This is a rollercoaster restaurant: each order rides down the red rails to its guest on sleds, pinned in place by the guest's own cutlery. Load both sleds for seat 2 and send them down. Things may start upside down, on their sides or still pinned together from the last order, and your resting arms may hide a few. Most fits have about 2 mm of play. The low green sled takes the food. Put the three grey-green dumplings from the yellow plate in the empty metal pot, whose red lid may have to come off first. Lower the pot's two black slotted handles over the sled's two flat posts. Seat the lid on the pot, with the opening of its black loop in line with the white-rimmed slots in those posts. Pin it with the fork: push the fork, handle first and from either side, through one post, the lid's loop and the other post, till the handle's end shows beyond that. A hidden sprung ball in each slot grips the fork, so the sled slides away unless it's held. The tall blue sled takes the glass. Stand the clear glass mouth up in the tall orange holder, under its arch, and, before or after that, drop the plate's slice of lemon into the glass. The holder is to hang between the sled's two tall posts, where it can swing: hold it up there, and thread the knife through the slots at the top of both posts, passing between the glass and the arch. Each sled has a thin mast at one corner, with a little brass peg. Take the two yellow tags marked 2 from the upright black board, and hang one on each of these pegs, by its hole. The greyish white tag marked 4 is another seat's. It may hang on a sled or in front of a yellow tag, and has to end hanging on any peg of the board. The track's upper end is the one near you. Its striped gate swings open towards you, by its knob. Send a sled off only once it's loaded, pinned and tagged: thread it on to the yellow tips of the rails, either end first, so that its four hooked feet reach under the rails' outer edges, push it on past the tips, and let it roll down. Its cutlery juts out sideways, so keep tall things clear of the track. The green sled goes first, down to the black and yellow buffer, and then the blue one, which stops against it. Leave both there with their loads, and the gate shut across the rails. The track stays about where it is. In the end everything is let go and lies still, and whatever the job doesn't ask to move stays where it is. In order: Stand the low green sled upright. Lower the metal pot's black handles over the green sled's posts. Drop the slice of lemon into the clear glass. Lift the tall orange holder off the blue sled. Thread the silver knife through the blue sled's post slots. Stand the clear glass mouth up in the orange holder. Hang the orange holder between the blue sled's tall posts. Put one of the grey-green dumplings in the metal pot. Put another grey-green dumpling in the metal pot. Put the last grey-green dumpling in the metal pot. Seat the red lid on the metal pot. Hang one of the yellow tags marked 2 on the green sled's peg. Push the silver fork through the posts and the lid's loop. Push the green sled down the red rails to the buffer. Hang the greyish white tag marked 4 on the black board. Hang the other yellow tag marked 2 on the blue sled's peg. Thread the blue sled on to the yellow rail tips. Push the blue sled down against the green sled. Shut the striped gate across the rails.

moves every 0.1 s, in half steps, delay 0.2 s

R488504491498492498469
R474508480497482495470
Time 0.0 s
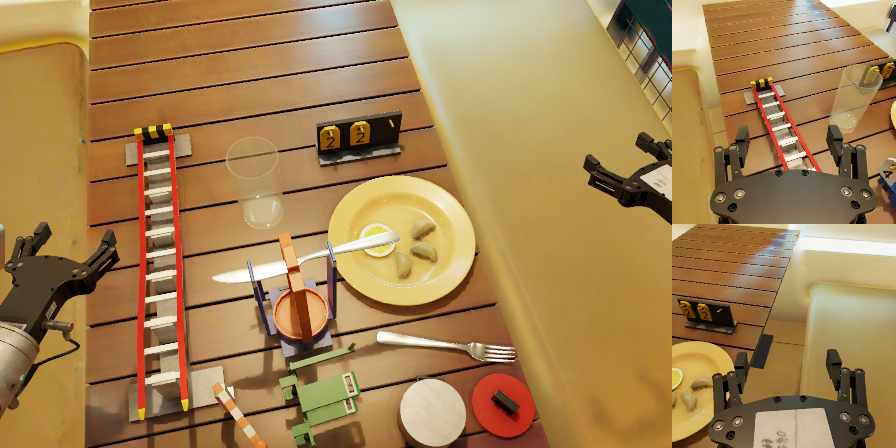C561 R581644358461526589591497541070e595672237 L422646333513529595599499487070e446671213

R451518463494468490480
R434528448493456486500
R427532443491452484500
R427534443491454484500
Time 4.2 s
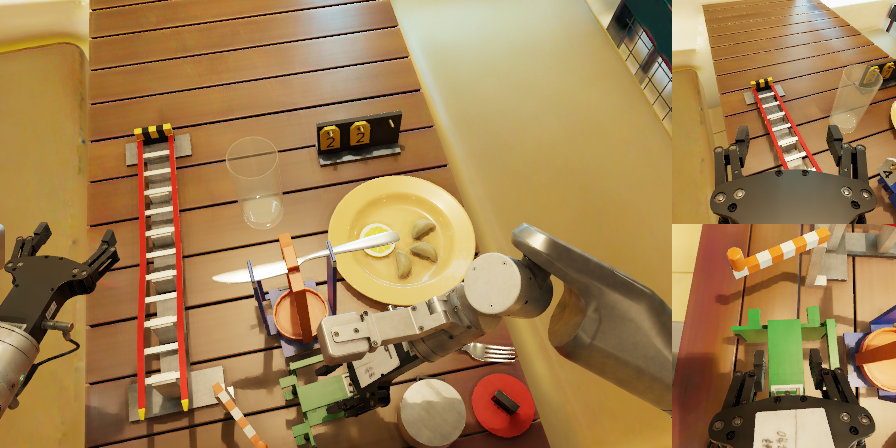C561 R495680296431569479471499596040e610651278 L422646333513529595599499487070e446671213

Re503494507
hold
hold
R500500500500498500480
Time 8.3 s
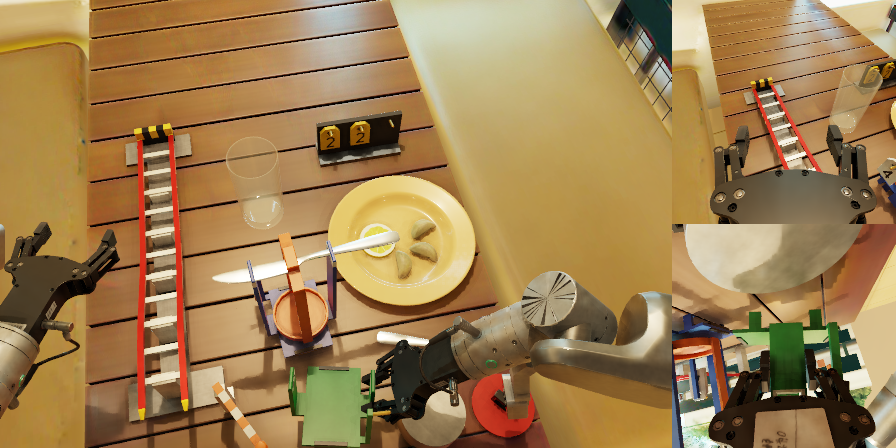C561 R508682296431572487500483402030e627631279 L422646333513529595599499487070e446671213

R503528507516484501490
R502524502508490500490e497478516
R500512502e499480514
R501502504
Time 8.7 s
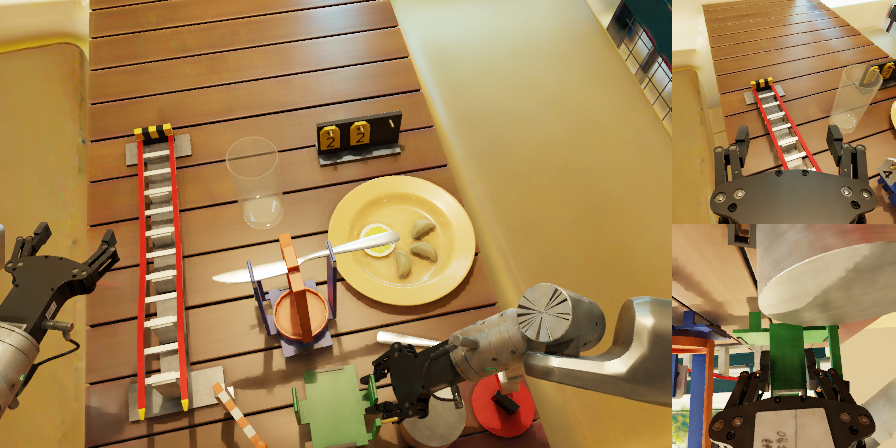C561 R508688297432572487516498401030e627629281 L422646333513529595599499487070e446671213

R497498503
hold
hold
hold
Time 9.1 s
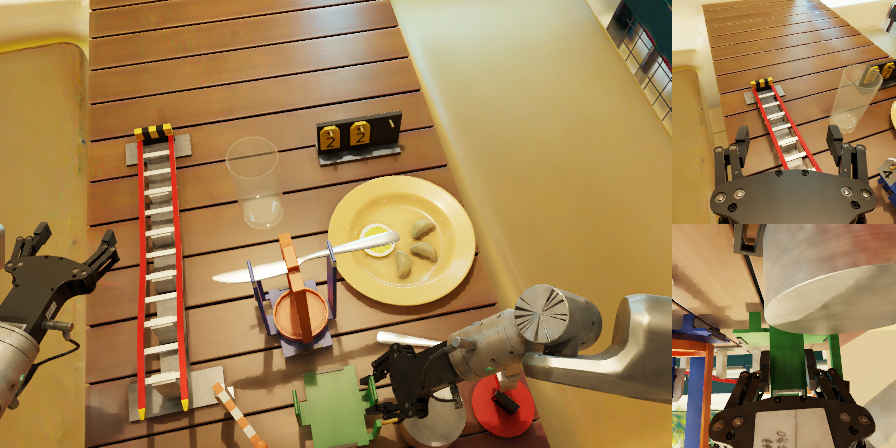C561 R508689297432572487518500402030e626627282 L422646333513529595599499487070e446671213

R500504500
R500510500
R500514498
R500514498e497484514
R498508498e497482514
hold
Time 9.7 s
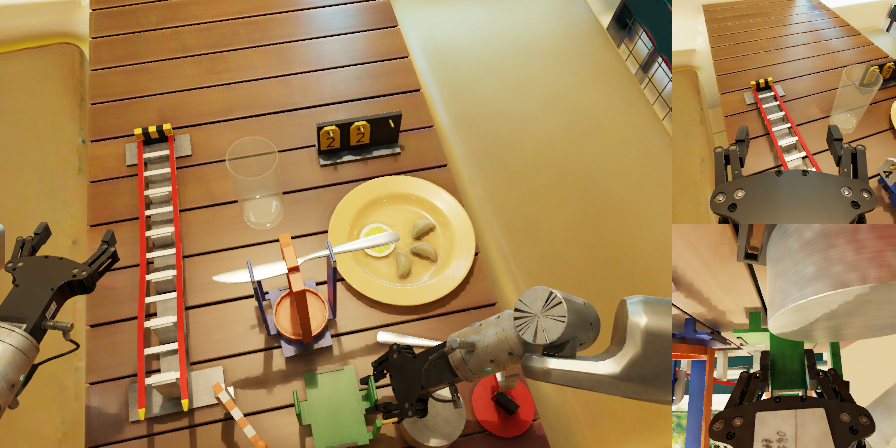C561 R508691297432572487518500402030e626627283 L422646333513529595599499487070e446671213

hold
hold
hold
R500500500500500500514
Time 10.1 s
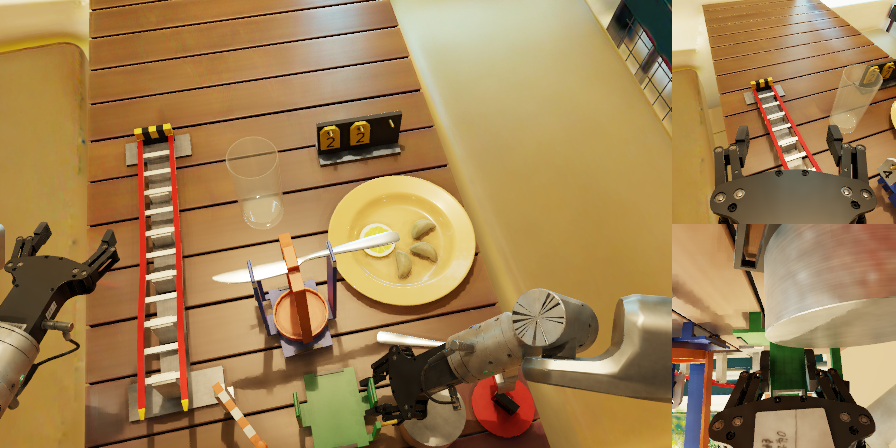C561 R508691297432572487518500402030e626625284 L422646333513529595599499487070e446671213

R500500500500500500511
R516484501500500500507
R534466505e525458489
R545468518490522488500e525458487
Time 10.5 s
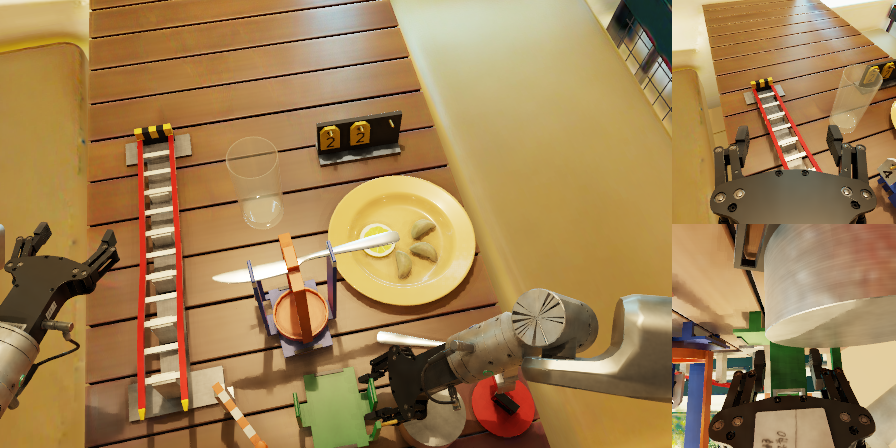C561 R508691297432572487518500402040e626624284 L422646333513529595599499487070e446671213

R548480525481542475500
R534490522477552474500
R525498526475556474500
R517504518475550476500
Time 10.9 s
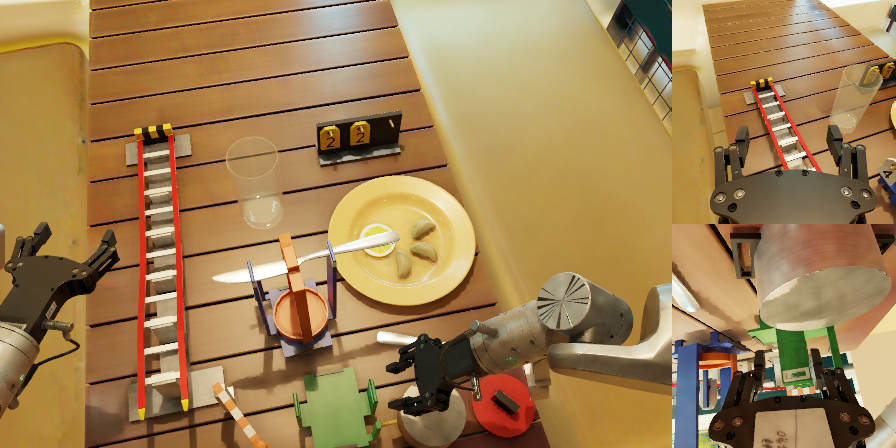C561 R517686300439579493496488401040e630619282 L422646333513529595599499487070e446671213

R509502516478546481500
R507502516480546481500
R507504514478546481500e475494531
R508504518476550478500e469480540
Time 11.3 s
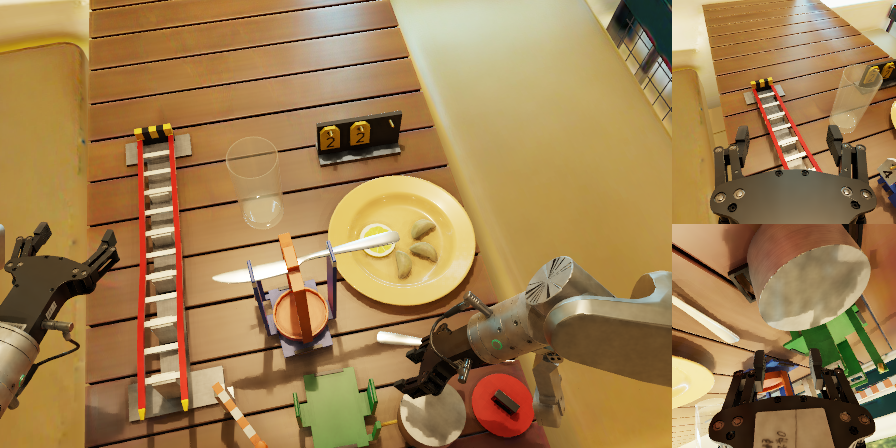C561 R521687304452588499456475414040e627623284 L422646333513529595599499487070e446671213

R513506523477554474500
R514508521473560472500
R516512520470566469500
R518514518469566466500
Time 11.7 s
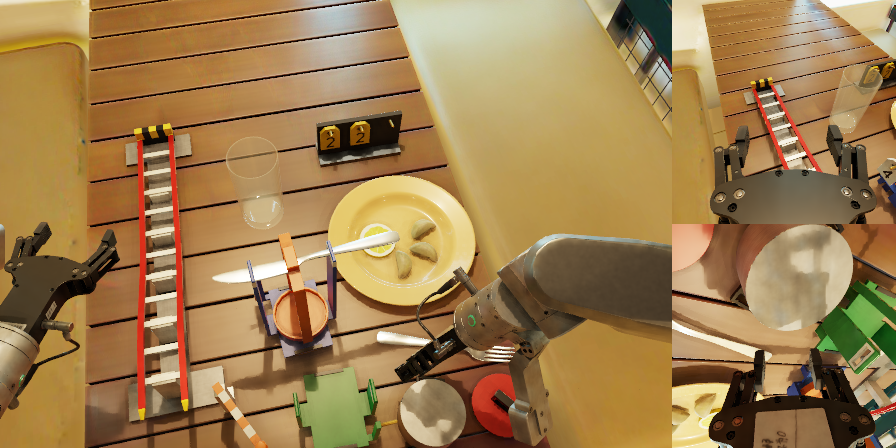C561 R523688307467594498422471444040e620621291 L422646333513529595599499487070e446671213

R521518515467568466500e453476539
R522522513468562470500e460474532
R528524514472556471500
R520520511480538479500
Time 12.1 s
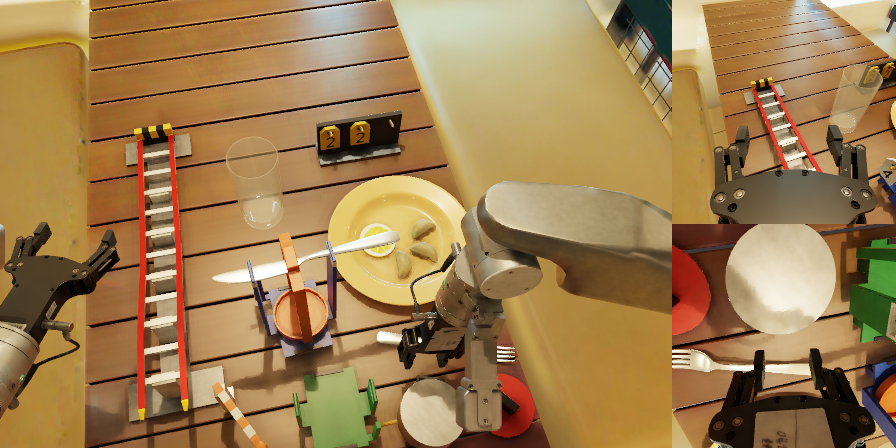C561 R527691309486598484401485495040e611618298 L422646333513529595599499487070e446671213

R512512509488522487500
R505506503495512495500e492480508
R503502503e497486503
hold
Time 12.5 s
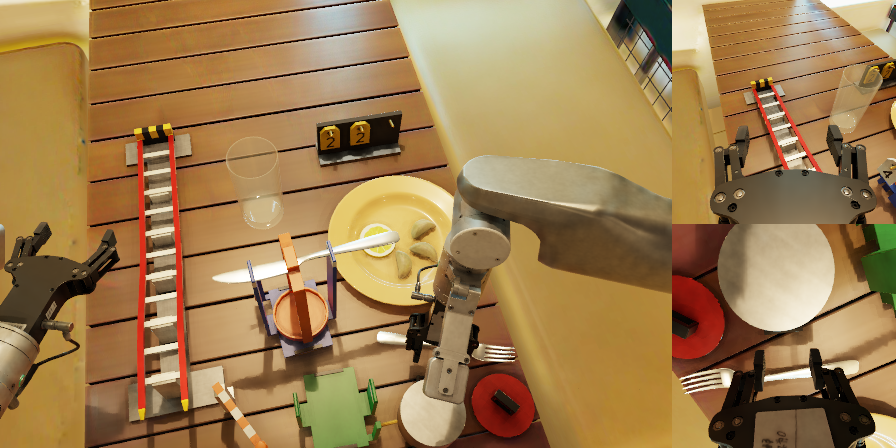C561 R530694310493596474402499521040e607615302 L422646333513529595599499487070e446671213

hold
hold
hold
R498510489498492500512
R496518481498488500512
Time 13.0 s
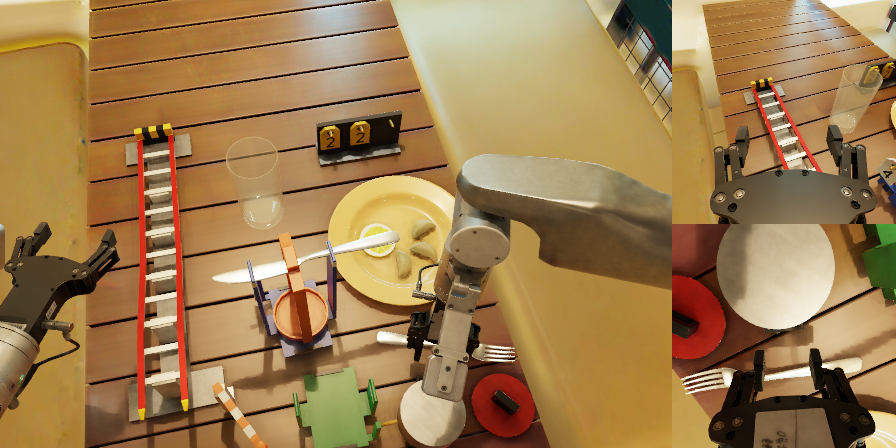C561 R530694311493596474402499522040e607614302 L422646333513529595599499487070e446671213

R497516485500492500508
R497516485500494500500e490472510
R497516485500494500500e485464513
R504512493500492498500
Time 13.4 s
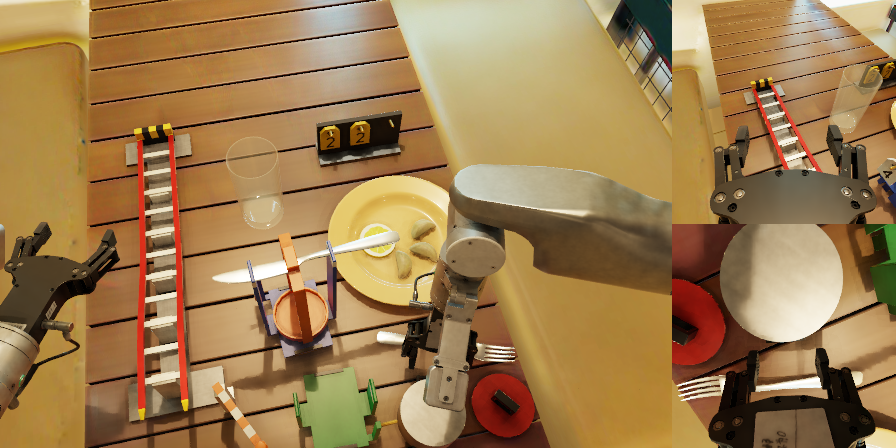C561 R530697308494596473401499517051e605614303 L422646333513529595599499487070e446671213

R501510494
R497512493e488476508
R497512493e486468509
R502510498
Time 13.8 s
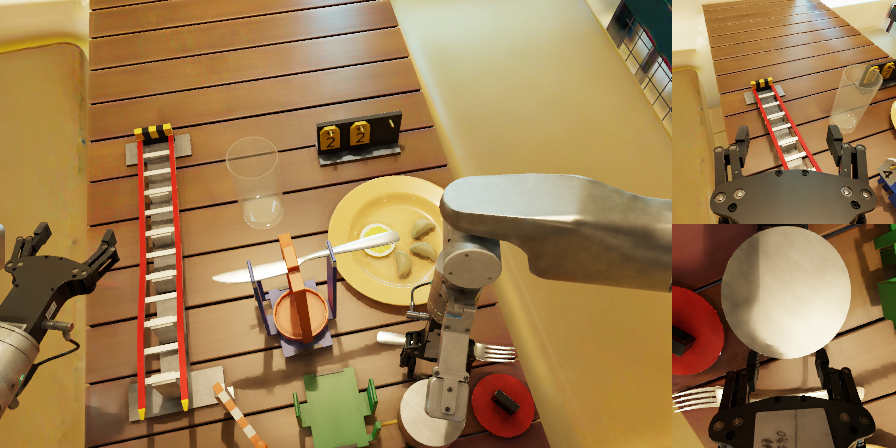C561 R529700306495596472401499513051e603610304 L422646333513529595599499487070e446671213

R501510496
R501510496
R499506496e491482504
R499504496e491482504
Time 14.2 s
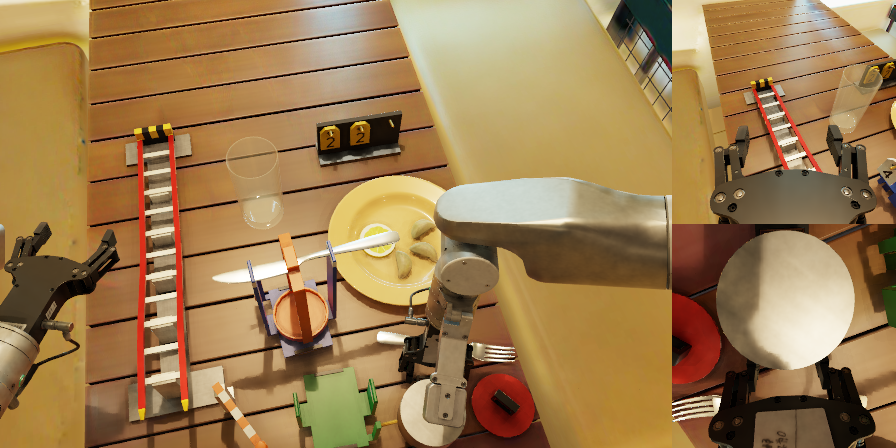C561 R529701305496596473401499513051e601606305 L422646333513529595599499487070e446671213

hold
hold
hold
R500500500500498500475
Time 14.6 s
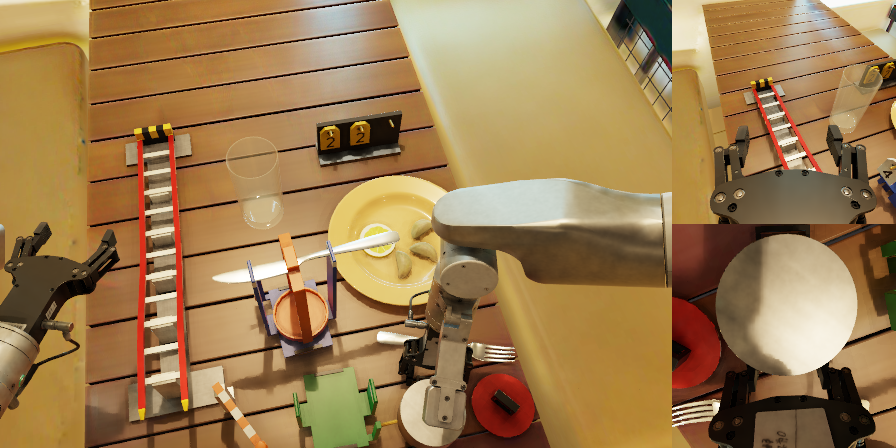C561 R529702305496596472401500513051e600605306 L422646333513529595599499487070e446671213

R500500500500500500474
R500500502502500500483
R500500502500500500488
R500500500500500500488
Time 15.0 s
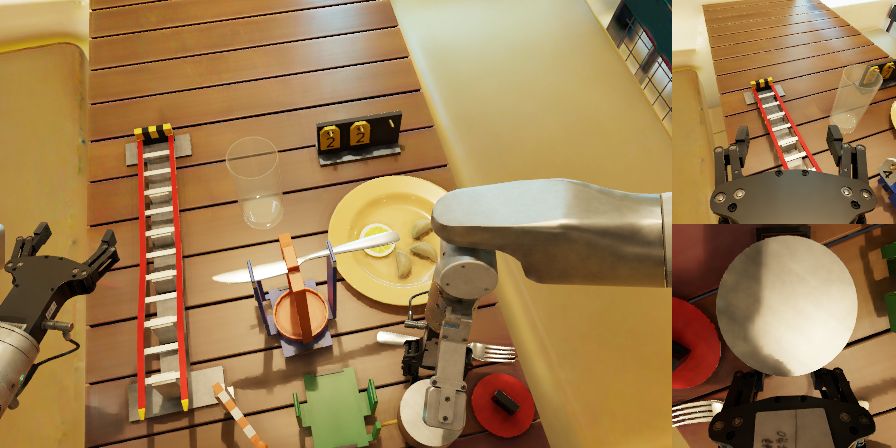C561 R529702305496596472401499513039e600605306 L422646333513529595599499487070e446671213

R500500500500500500488
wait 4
R502492500500502500490
R502482500500506500490
R502474502500514500490
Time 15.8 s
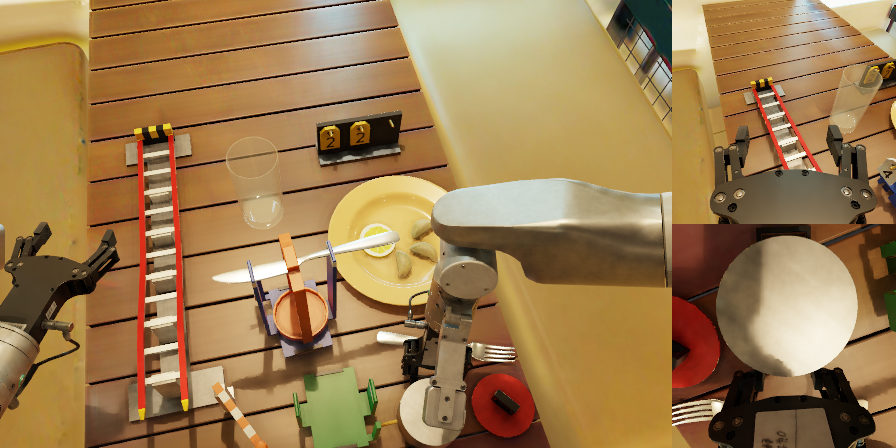C561 R529702305496596472401499513039e601604306 L422646333513529595599499487070e446671213

R501470504502520500490e513466495
R502482502502512500490e507470497
R503492505
hold
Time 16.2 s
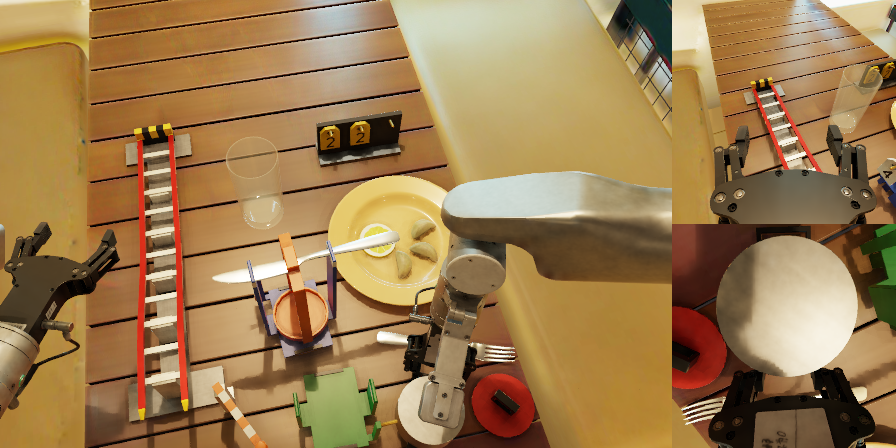C561 R529698304493596473402499522039e602601305 L422646333513529595599499487070e446671213

hold
hold
R500488502504498509490 L527502488497508495481
R499476504510494519490 L555504473494518489481
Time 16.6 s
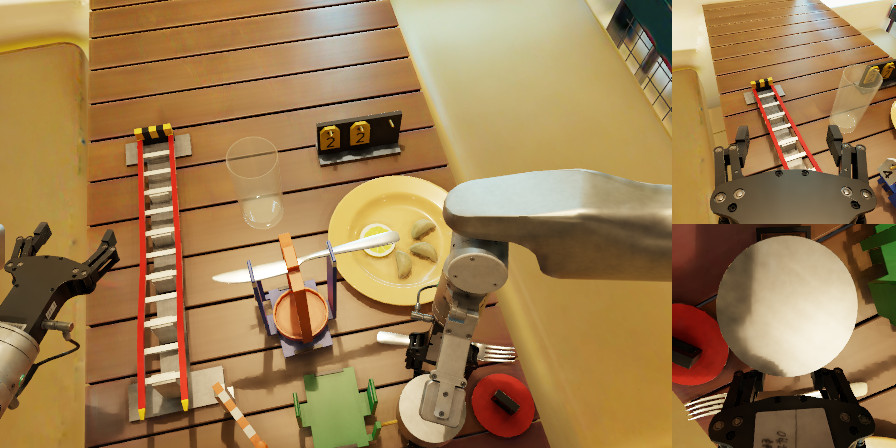C561 R530697305493596474403500523039e603599305 L422646333513529595599499487070e446671212

R501472506512492521490 L563506467492520488487
R499470506512492521490 L558508468490518488500
R497468505514494521490 L565506467490520488500
R497468503512494521490 L562506469492520488500
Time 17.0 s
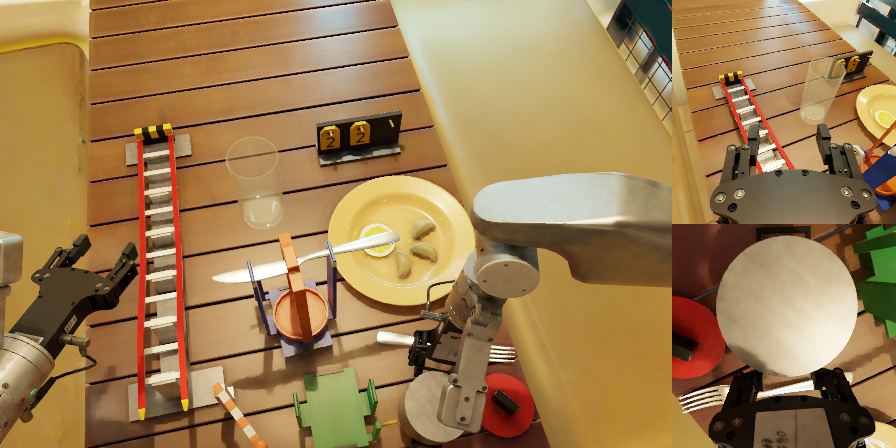C561 R530693305483596479402487518039e610598301 L433647329526532591597490476051e446670210

R499470504512492521490 L562506469492520488500
R499470506514492521490 L567508468491522486500
R499470504512494521490 L564508471493522486500
R499470504512492521490 L562510471492520488500
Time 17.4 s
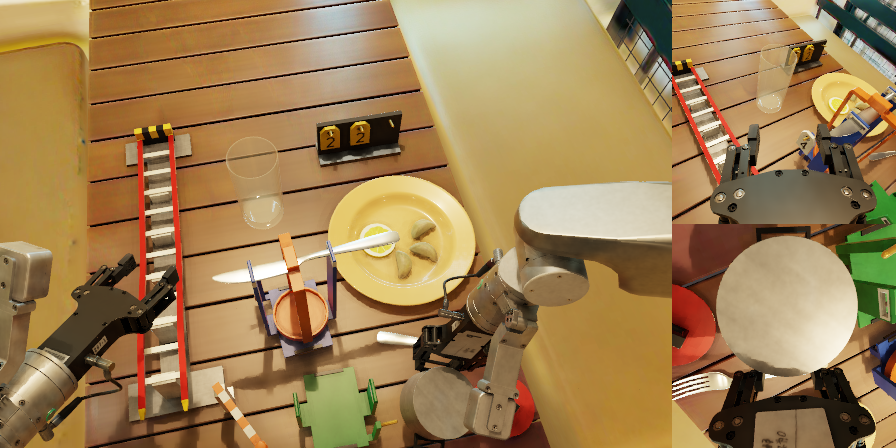C561 R529688306470594487405471510039e619597295 L446648322542533584591479463051e445670206

R499468506514492521490 L566510470491522486500e485490474
R499470506512494521490 L564508471493520486500e481488475
R499470506512494521490 L559514472492520488500
R499468506514492521490 L566512470491522486500
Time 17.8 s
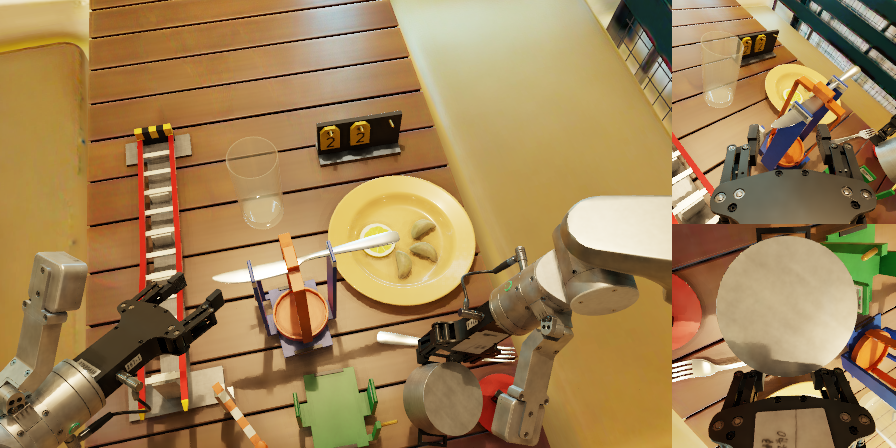C561 R529682307456590493410456501039e627597287 L459648316558531575581468451051e444669203

R499470504512494519490 L561510473491520486500
R501472504512494521490 L561512473491520486500
R499470506513492523490 L568512472491522484500e481488484
R501474504510494519490 L561512475493520484500e477486485
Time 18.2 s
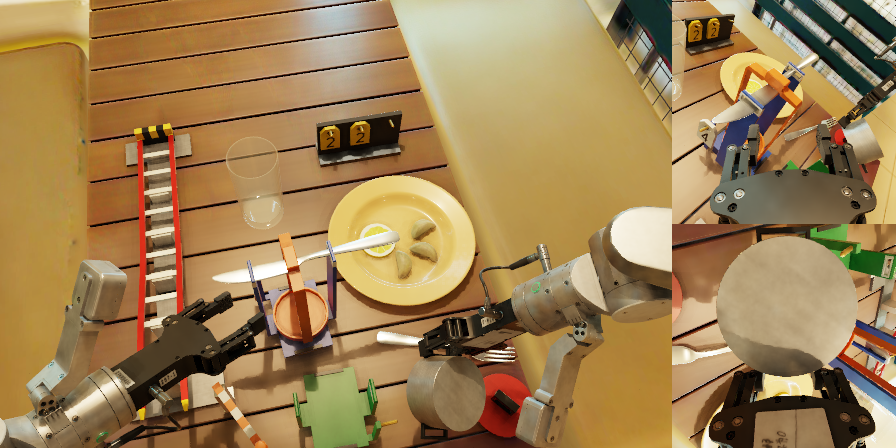C561 R529676308444583498418444491039e634598280 L472650311571529564570458442051e443667200

R502472502510494519490 L559516474493520486500
R499470504513492523490 L565514473491522484500
R501474504512494521490 L559510476491520486500
R502474502510494519490 L558506478493520484500e480494506
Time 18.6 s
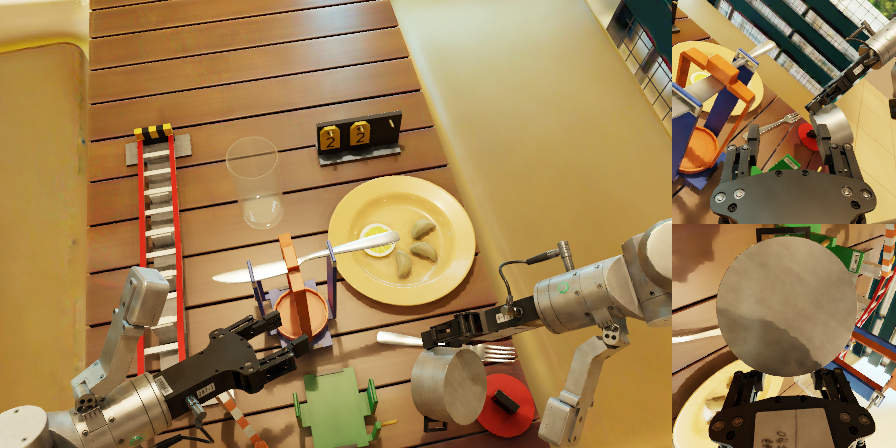C561 R528670309431573501428433481039e639600272 L485652306583523552555448435051e440666199

R499468504513492523490 L567506476492524482500e475494511
R501474504510494519490 L554512479492520488500
R503476505510494519490 L553508481493520484500
R501466506515490526490 L564506479492526480500
